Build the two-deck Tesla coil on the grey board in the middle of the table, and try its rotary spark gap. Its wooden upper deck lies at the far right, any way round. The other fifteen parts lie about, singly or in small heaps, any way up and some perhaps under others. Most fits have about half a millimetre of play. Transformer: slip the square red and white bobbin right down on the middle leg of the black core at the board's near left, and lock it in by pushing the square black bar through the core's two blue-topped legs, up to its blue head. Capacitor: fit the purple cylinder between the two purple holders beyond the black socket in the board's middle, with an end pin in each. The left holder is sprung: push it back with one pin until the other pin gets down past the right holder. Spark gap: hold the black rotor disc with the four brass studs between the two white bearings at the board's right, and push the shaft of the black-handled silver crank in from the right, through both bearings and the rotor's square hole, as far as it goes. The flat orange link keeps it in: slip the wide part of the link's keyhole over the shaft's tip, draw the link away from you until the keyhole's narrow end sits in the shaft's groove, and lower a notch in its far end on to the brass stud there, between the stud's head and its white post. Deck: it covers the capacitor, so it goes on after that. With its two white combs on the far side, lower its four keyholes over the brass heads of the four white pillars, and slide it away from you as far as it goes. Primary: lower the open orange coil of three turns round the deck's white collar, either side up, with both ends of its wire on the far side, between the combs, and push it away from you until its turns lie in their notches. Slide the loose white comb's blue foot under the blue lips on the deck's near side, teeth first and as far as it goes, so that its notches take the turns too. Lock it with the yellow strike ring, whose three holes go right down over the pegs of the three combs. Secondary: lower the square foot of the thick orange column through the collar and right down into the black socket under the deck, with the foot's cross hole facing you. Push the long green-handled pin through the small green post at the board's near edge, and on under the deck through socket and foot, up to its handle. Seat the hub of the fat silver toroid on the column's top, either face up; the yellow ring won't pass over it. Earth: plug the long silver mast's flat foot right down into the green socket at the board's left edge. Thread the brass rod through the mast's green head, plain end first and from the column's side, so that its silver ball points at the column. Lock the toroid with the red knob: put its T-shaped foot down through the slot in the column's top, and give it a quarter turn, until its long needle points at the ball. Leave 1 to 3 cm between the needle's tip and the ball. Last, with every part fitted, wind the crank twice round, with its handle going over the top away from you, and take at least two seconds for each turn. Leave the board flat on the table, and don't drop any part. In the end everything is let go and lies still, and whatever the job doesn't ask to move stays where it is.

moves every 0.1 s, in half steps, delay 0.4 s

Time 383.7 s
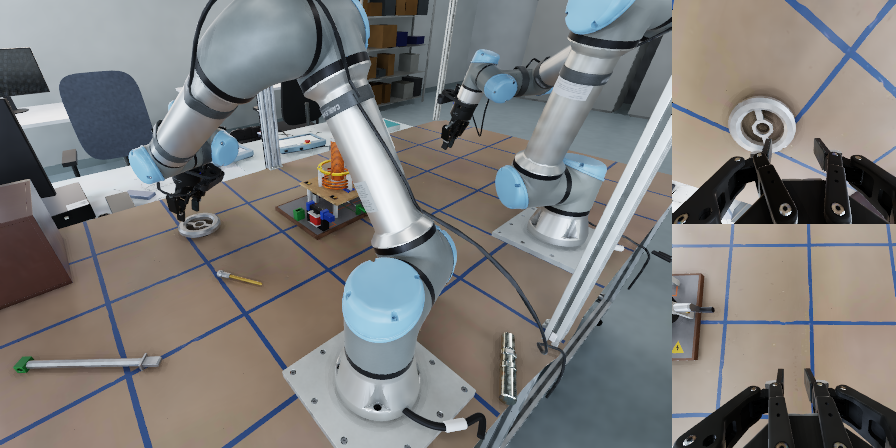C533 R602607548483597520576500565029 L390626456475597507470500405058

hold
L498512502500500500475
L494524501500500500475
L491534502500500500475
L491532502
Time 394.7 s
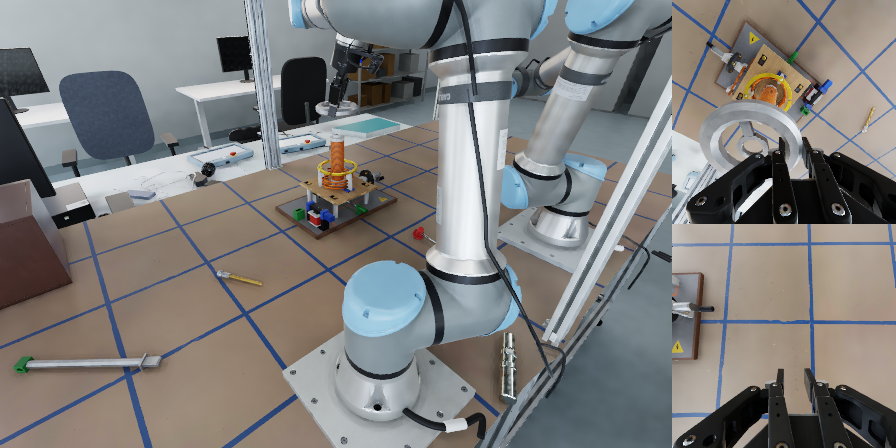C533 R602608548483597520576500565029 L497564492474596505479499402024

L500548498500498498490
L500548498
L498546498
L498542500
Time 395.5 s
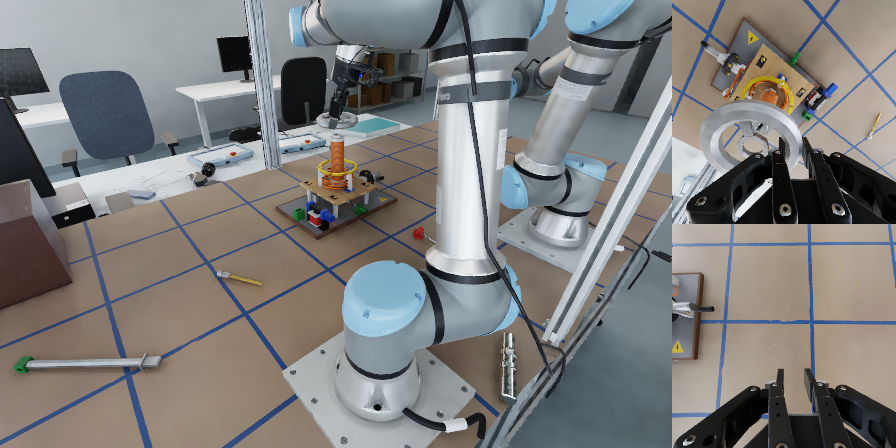C533 R602608548483597520576500565029 L497573492475597506480500402024

L500526500
L500524500
L500522500
L500520500
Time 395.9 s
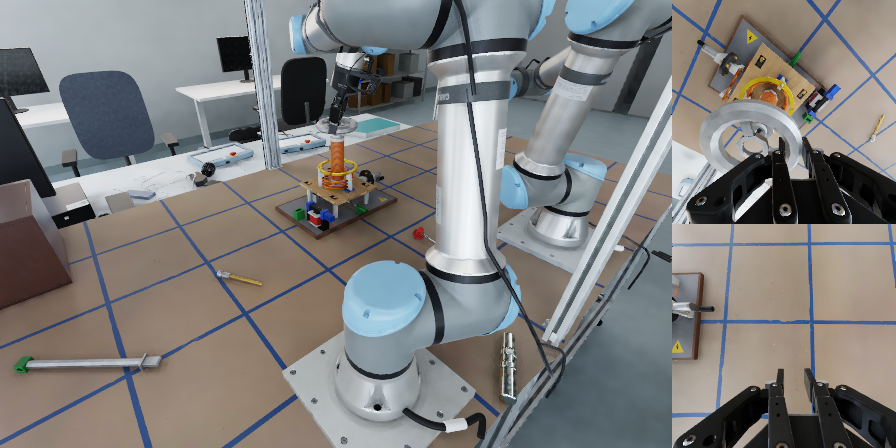C533 R602608548483597520576500565029 L497576492475597506480500402024

L500520500
L500518500
L500518500
L500516500
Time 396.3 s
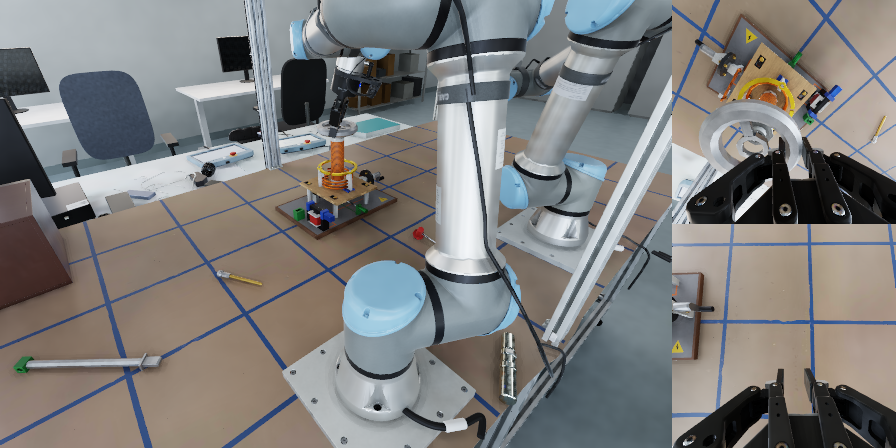C533 R602608548483597520576500565029 L497578492475597506480500402024

L500516498
L500514498
L500514498
L500514500
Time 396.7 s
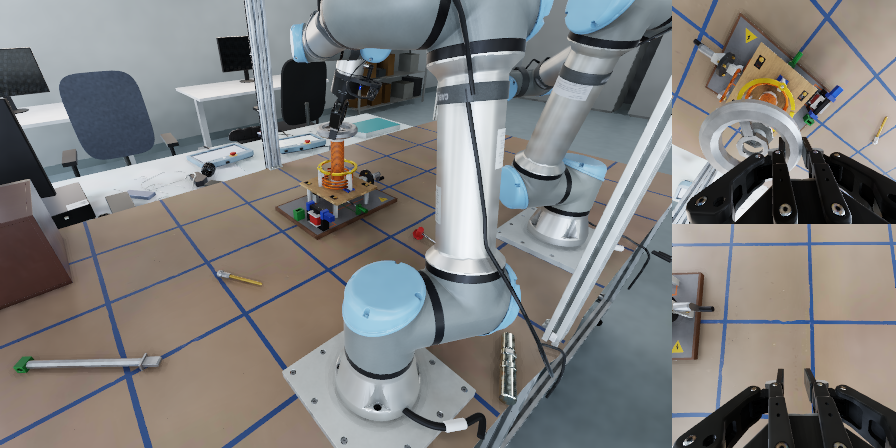C533 R602608548483597520576500565029 L497580492475597506480500402024

L500512500
L500512500
L500514500
L500512500
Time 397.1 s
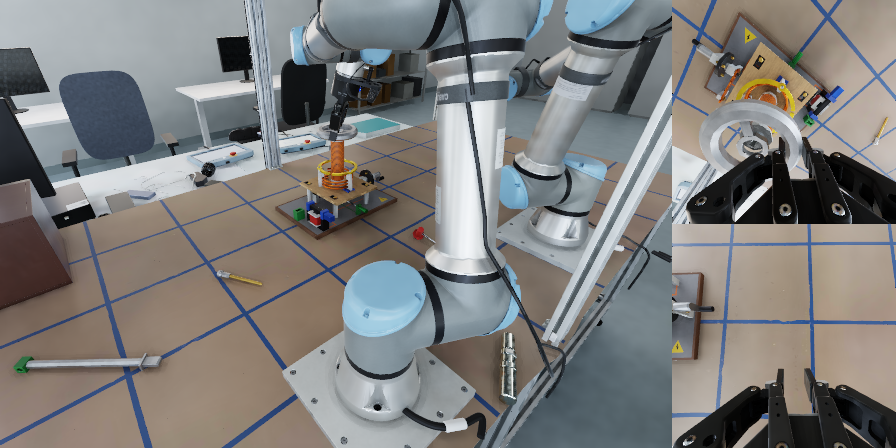C533 R602608548483597520576500565029 L497581492475597506480500402024

L500514500
L500514500
L500512500
L500512500
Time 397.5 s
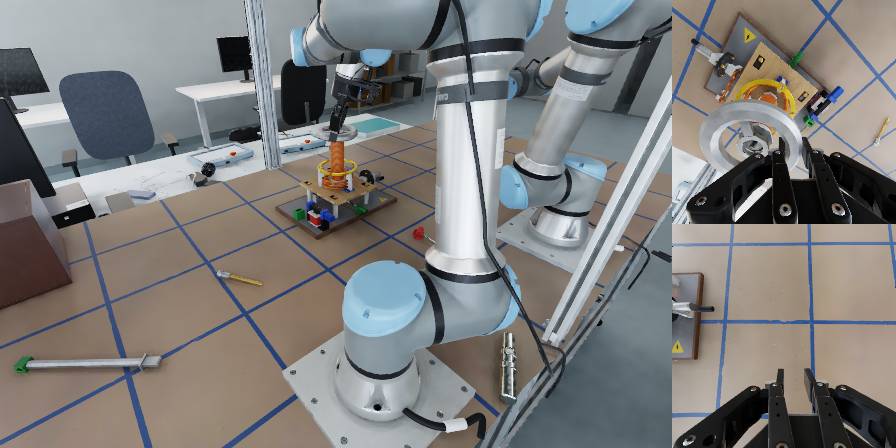C533 R602608548483597520576500565029 L497581492475597506480500402024

L500512500
L500512498
L500510498
L500510498
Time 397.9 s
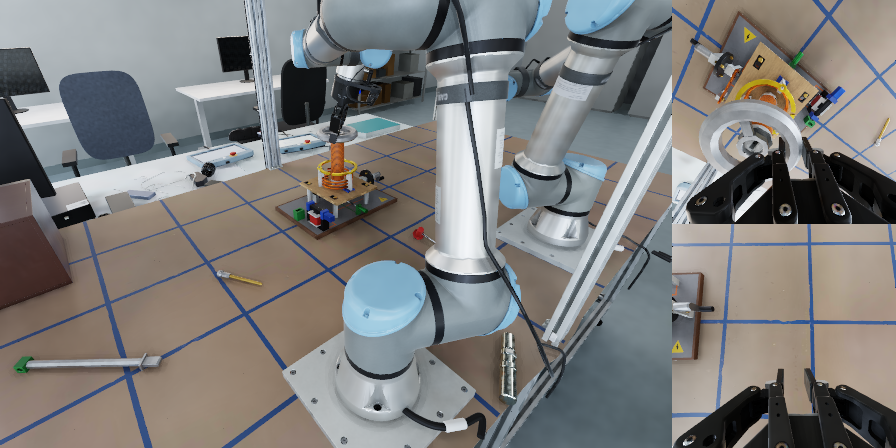C533 R602608548483597520576500565029 L497582492475597506480500402024

L500508500
L500506500
L500506500
L500504500
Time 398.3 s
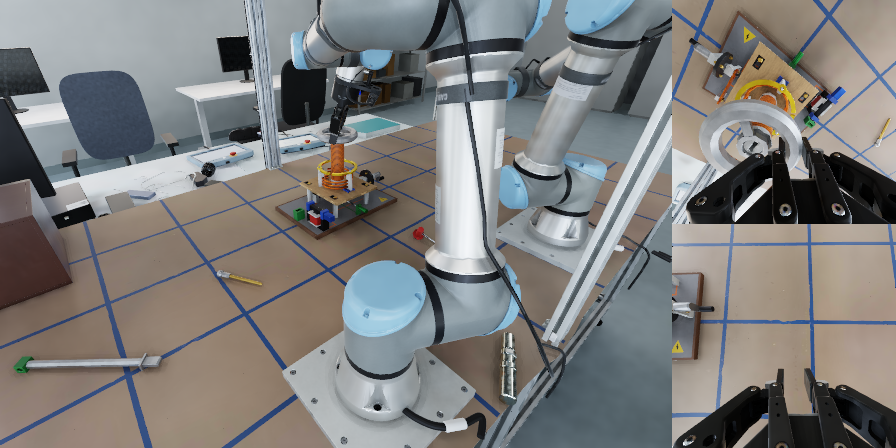C533 R602608548483597520576500565029 L497583492475597506480500402024

hold
hold
hold
L500500500500498500514
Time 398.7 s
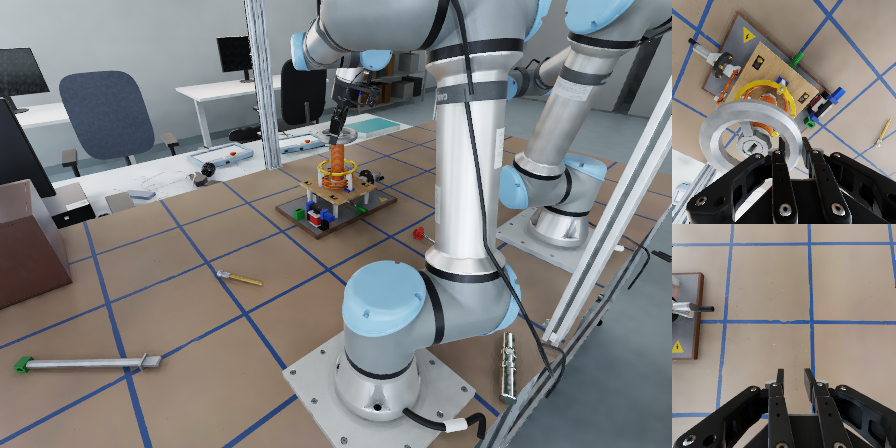C533 R602608548483597520576500565029 L497584492475597505480500402024

L500500500500498500505
L500500500500498500505
L500500500500500500505
L500500500500500500505
hold
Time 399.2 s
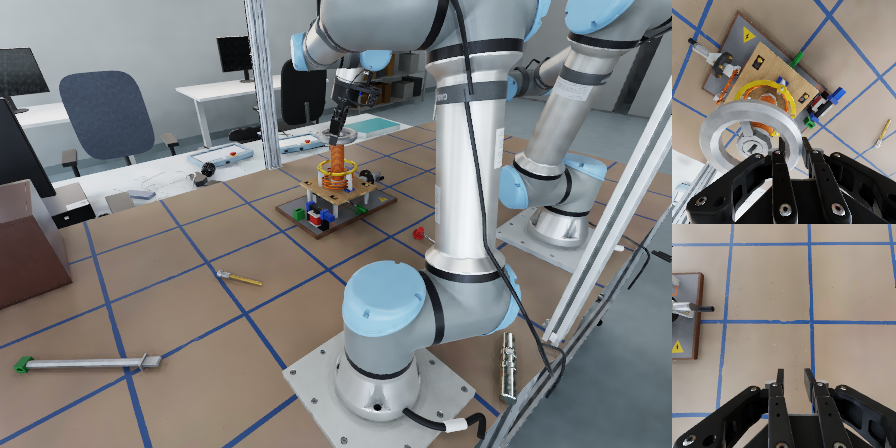C533 R602608548483597520576500565029 L497584492475597505480500402024

hold
hold
hold
hold
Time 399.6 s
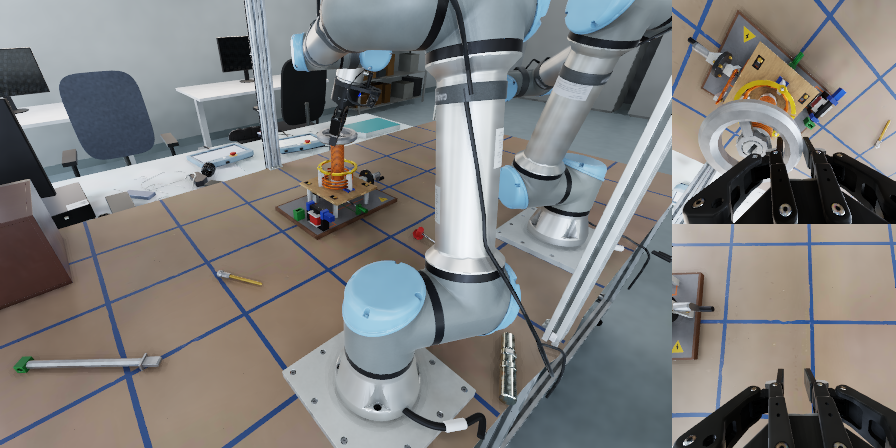C533 R602608548483597520576500565029 L497584492475597505481500402029

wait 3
L502488498
L505476497
L509468498
L511462498
L513458498
L511454498
L511452496
L511452496
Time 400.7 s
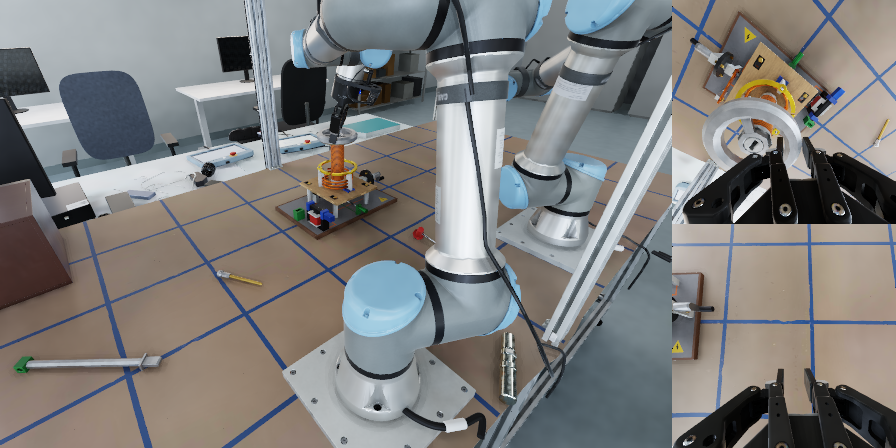C533 R602608548483597520576500565029 L498581492475597505480500402029

L509462498
L507462497
L506462499
L504458499
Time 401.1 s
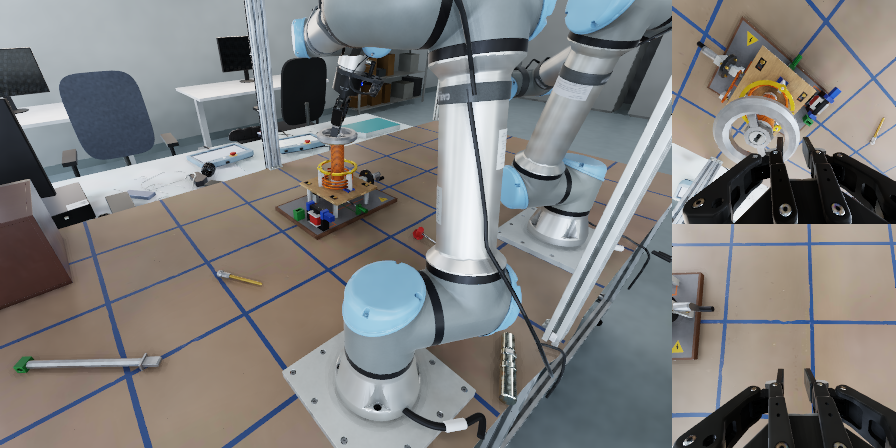C533 R602608548483597520576500565029 L499576492475597505480500402029

L504456499
L504458499
L502468498
L502478498
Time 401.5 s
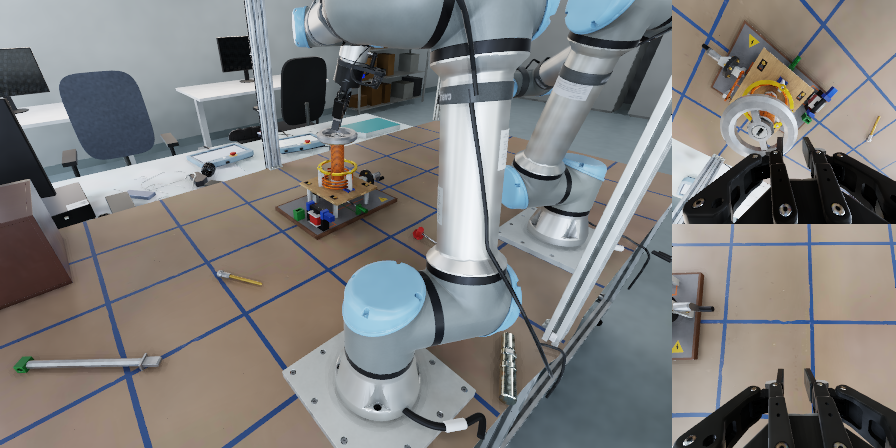C533 R602608548483597520576500565029 L500571492475597505480500402029

L502488498
L502494498
hold
hold
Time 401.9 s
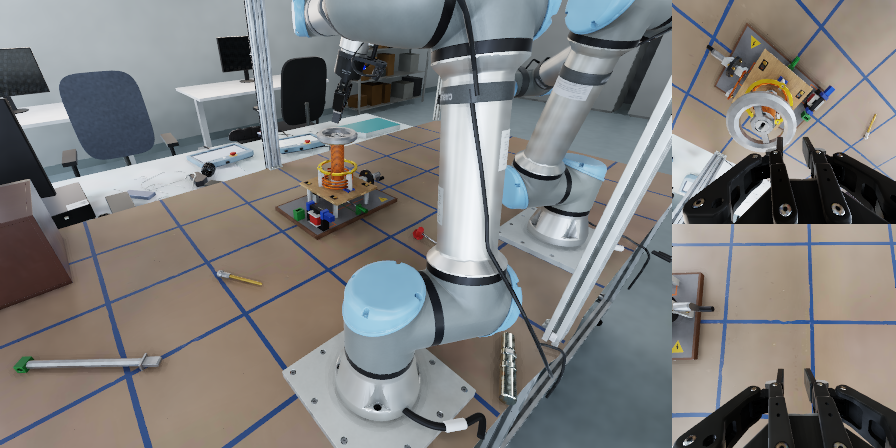C533 R602608548483597520576500565029 L500566492475597505480500402029

hold
hold
L490504498
L458516494496498499500
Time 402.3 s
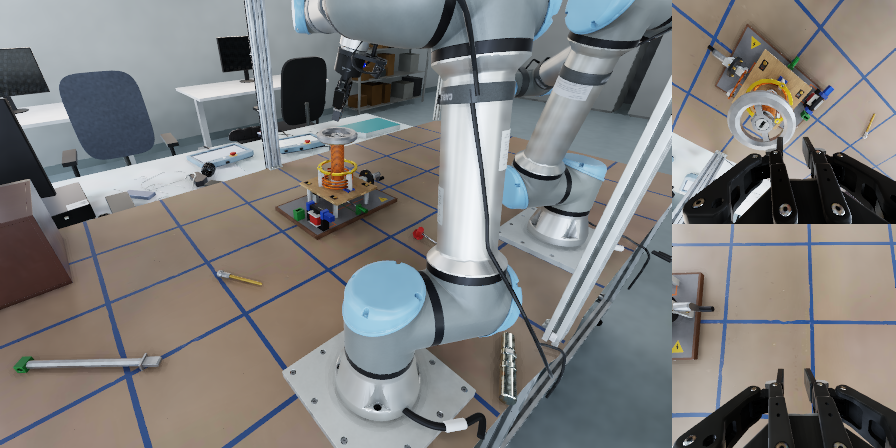C533 R602608548483597520576500565029 L500565491475597505481500402029

L413532486490498498500
L354552473483496495500
L297576453476494489500
L243596425470490484500
L287580433476492485500
L258592403475490481500
L323570423481494484500
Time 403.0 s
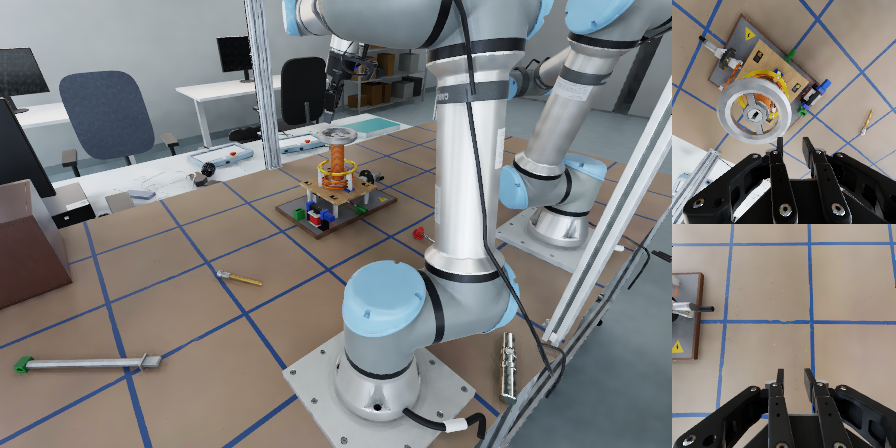C533 R602608548483597520576500565029 L488569489476597501482496402029

L283588385480492478500
L336568407483494483500
L289588362482490474500
L340570387486492479500
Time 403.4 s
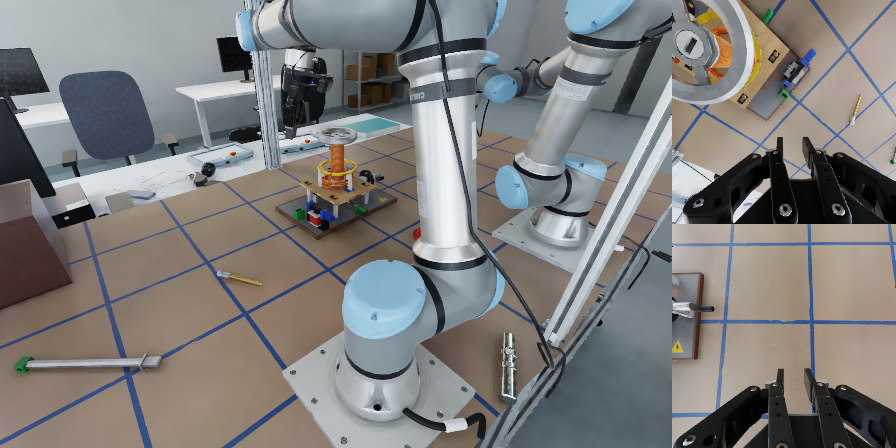C533 R602608548483597520576500565029 L460579480482598490485487402029

L298588335485490471500
L345570368490492476500
L311590313490490468500
L359570350493492474500
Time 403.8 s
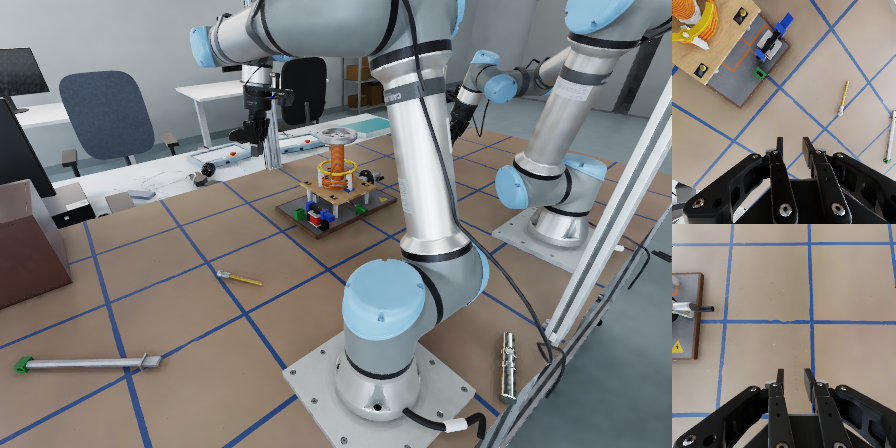C533 R602608548483597520576500565029 L437587467491598482487481403029

L331588292494488466500
L373568337497490473500
L355586278500488465500
L393566328501490474500
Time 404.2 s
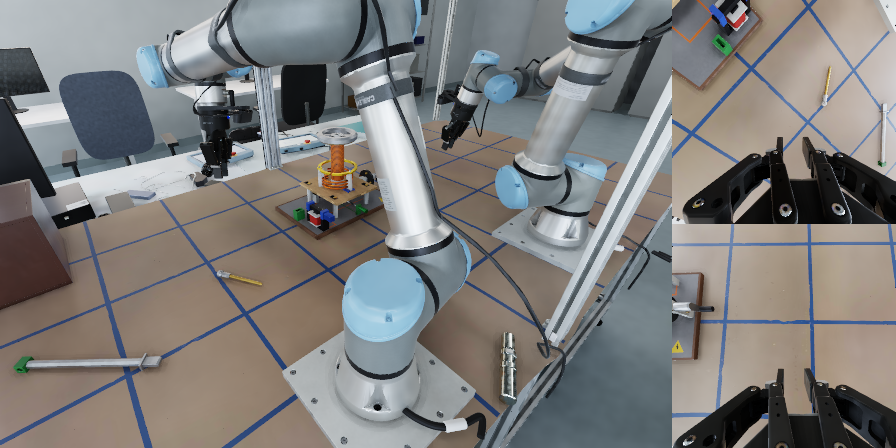C533 R602608548483597520576500565029 L416596449503597477488478403029

L383582273504488466500
L414564324505490474500
L409576274510486467500
L414584236515484464500
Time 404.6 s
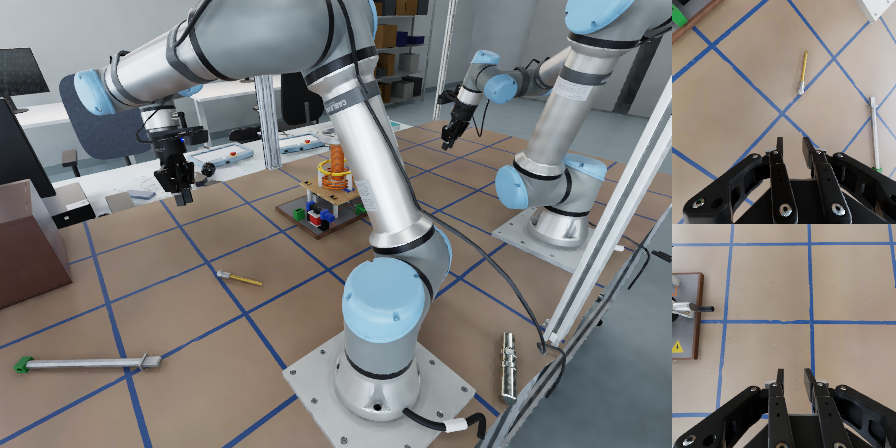C533 R602608548483597520576500565029 L399605426516596476490478403029

L434570281514486470500
L445576258518486469500
L461574255522484469500
L474560308516488477500
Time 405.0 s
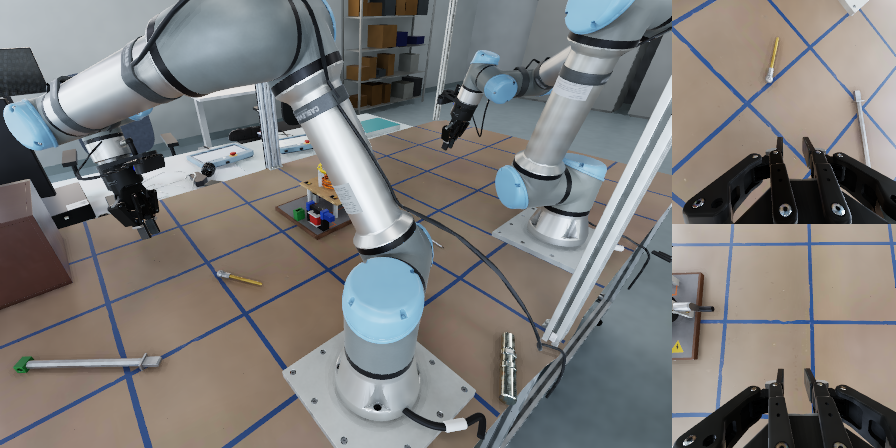C533 R602608548483597520576500565029 L387613402528594480492481402029

L485558306520486479500
L496554322520488481500
L501548340519488483500
L505540371515490486500
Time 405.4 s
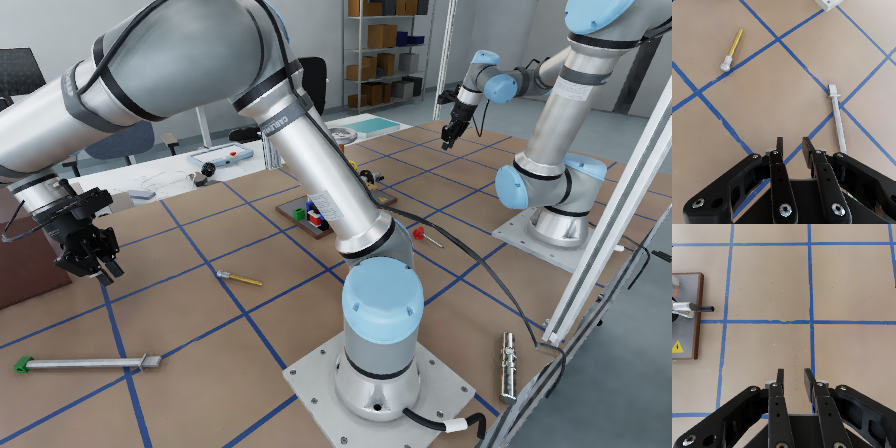C533 R602608548483597520576500565029 L380621373541590489496489401029

L506528414510494490500
L505518448507496495500
L503512472
L503508486
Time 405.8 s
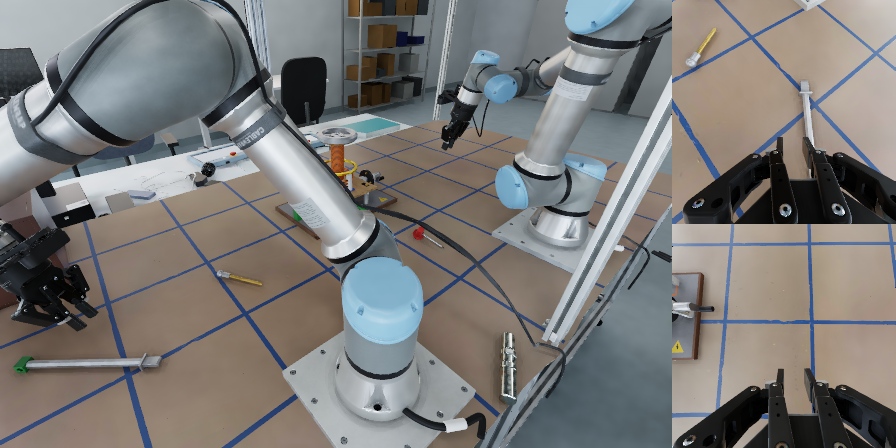C533 R602608548483597520576500565029 L379627353548588498501497400029

L501506494
L501506496
L500504498
L500504500
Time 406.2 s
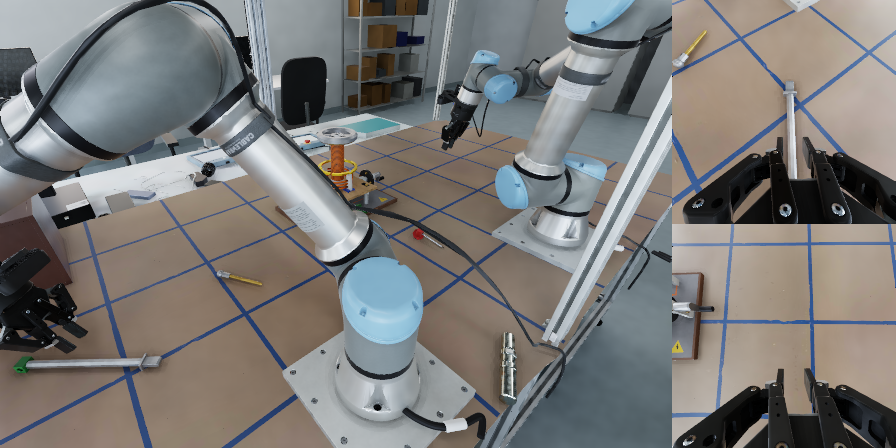C533 R602608548483597520576500565029 L380628347550587501502499400029

hold
hold
hold
hold
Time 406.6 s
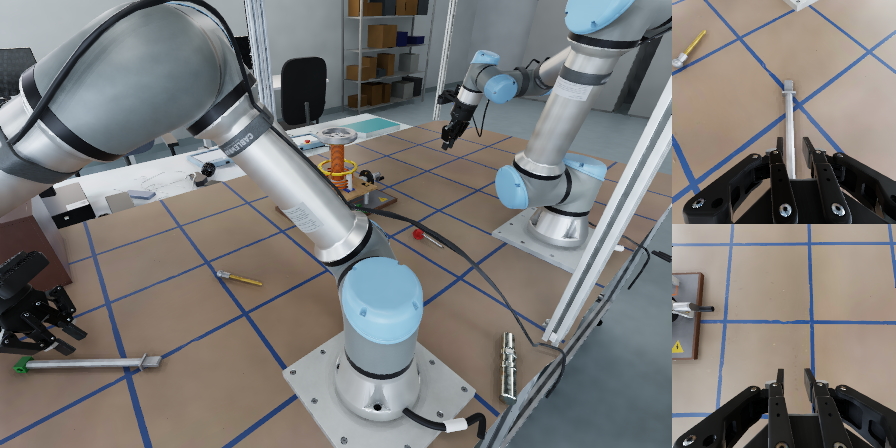C533 R602608548483597520576500565029 L380629346550587501503500400029

hold
L506510501
L512520500
L516528501
L520532502
L520532500
L518530499
L516528499
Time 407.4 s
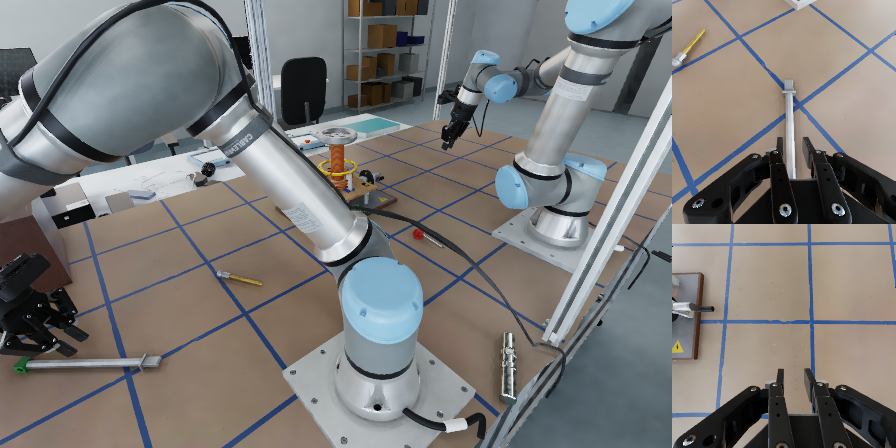C533 R602608548483597520576500565029 L380631346550587501503500400029

L514524499
L514522499
L513520498
L511514498
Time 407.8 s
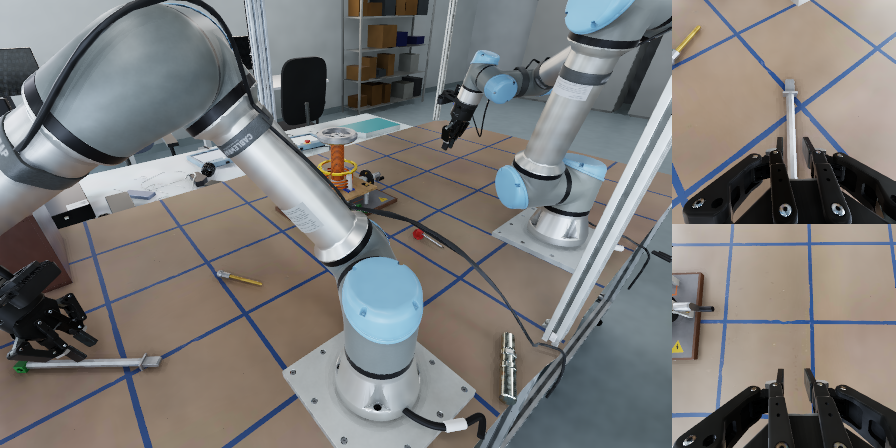C533 R602608548483597520576500565029 L383635347550587501503500400029

L508512499
L508512499
L506512499
L506512499
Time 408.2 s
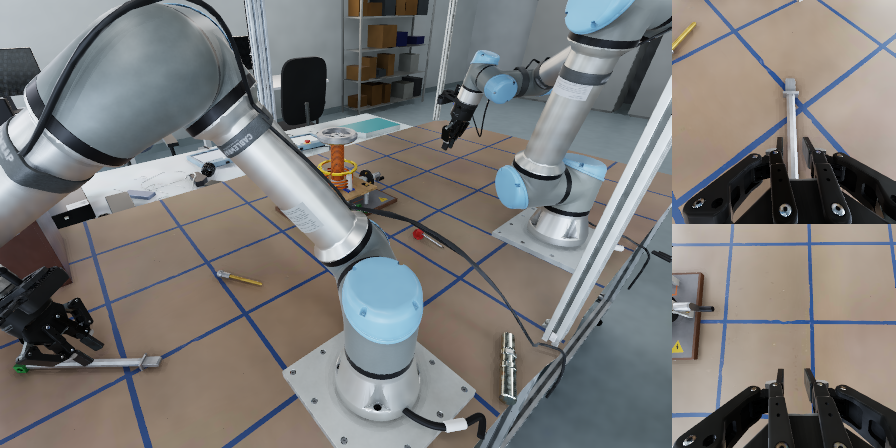C533 R602608548483597520576500565029 L384638347550587501503500400029

L507510497
L507510497
L507510497
L506508499
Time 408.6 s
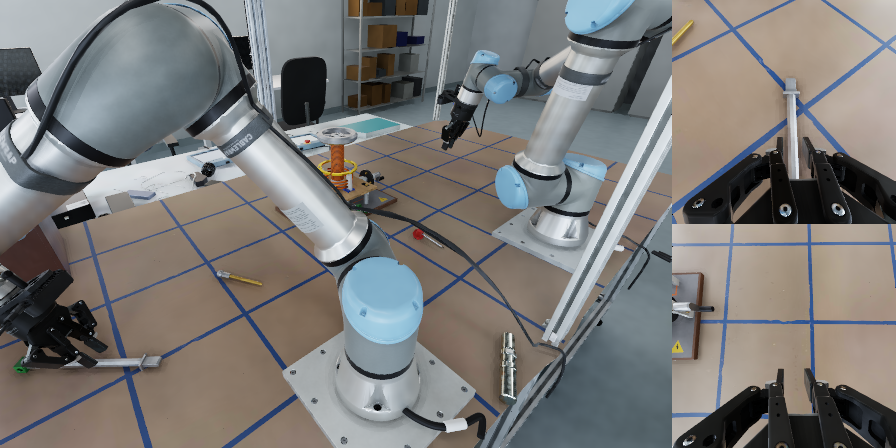C533 R602608548483597520576500565029 L385639347550587501503500400029

L506508499
L504508499
L504506499
L504506499
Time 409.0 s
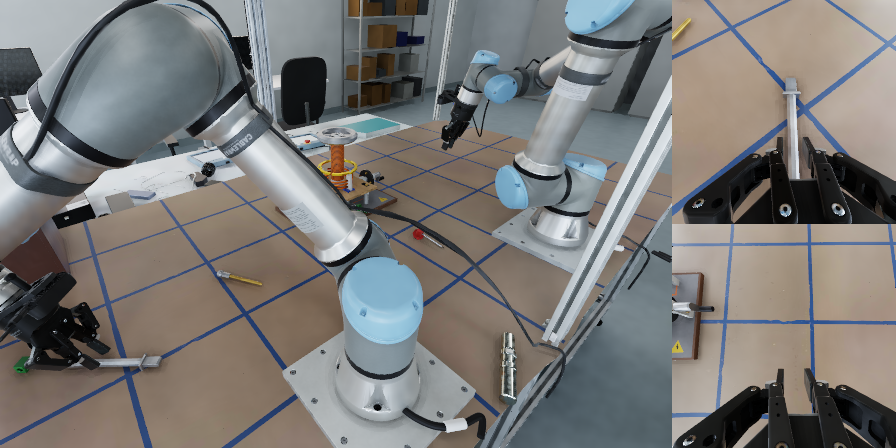C533 R602608548483597520576500565029 L386640347550587501503500400029

L504506499
L504508499
L504508499
L504508499
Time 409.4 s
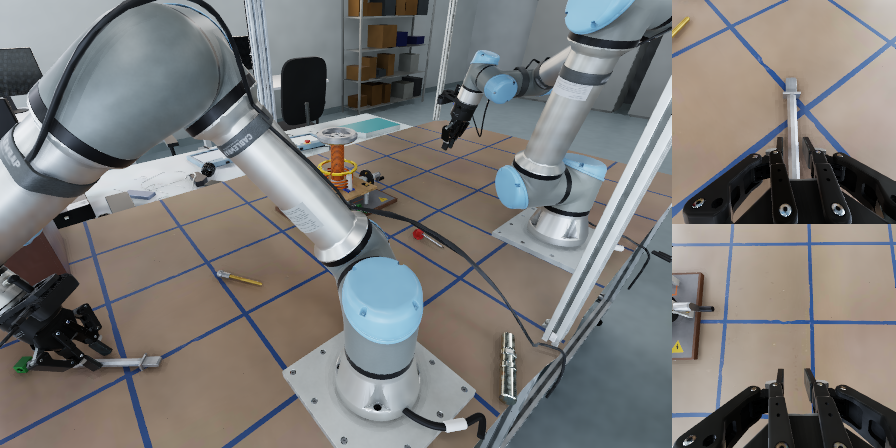C533 R602608548483597520576500565029 L387641347550587501503500400029

L504508499
L504508499
L504506499
L502504498
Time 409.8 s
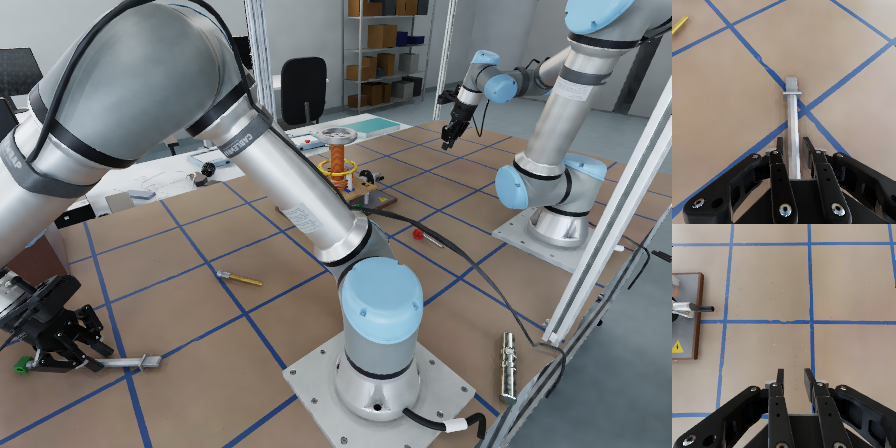C533 R602608548483597520576500565029 L387642347550587501503500400029

hold
hold
hold
L500500498500500500470
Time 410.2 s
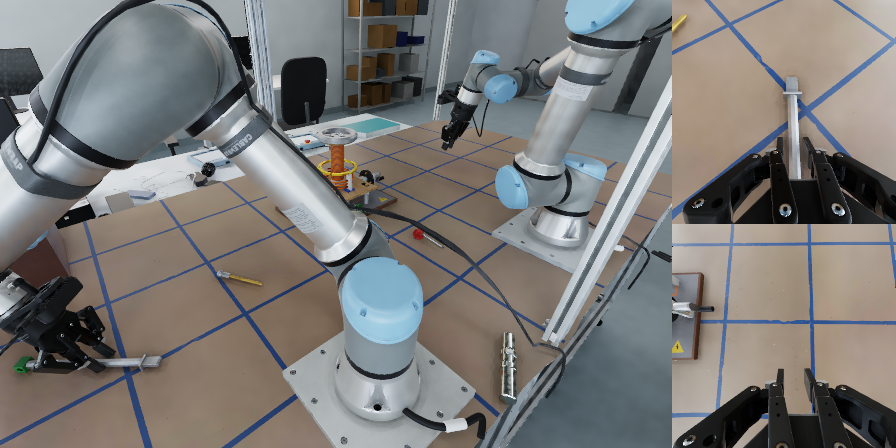C533 R602608548483597520576500565029 L388643347550587501503500400029

L500500498500500500470
L500500498500500500470
hold
L500500500500500500481
L500500500500500500486
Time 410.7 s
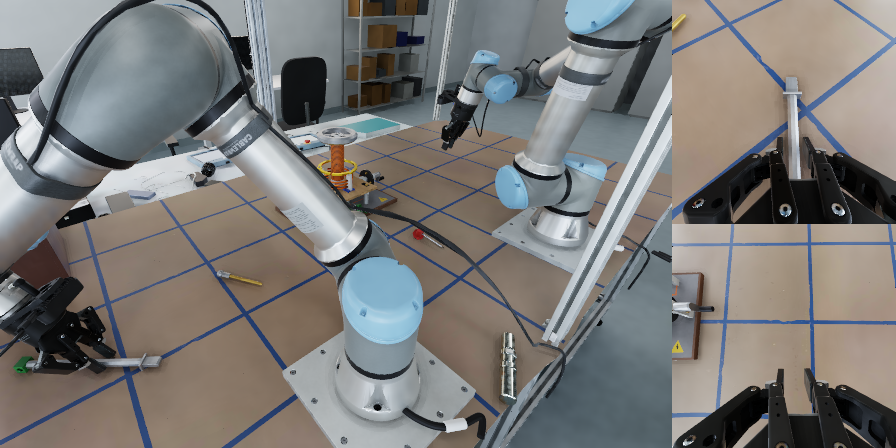C533 R602608548483597520576500565029 L388643347550587501503500400029

L500500500500500500485
L500500500500500500486
hold
hold
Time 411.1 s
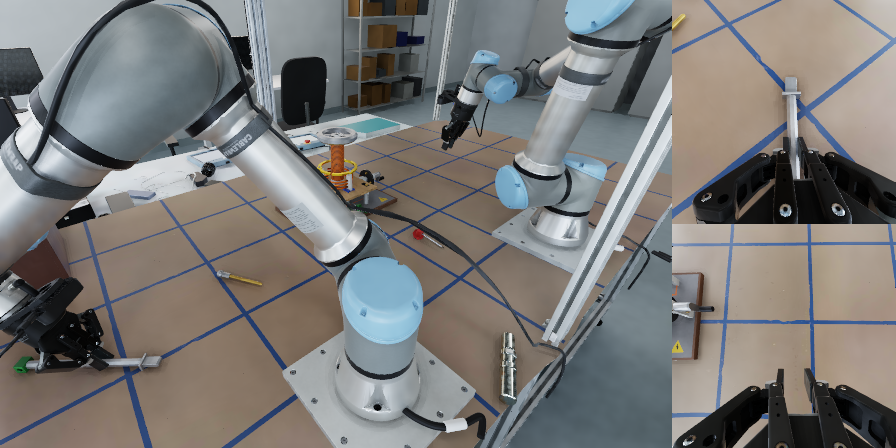C533 R602608548483597520576500565029 L388643347550587501503500400014

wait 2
L500488500
L500476500
L500470500
L498460500
L498456500
L498452500
L498456500
L498466500
L498476500
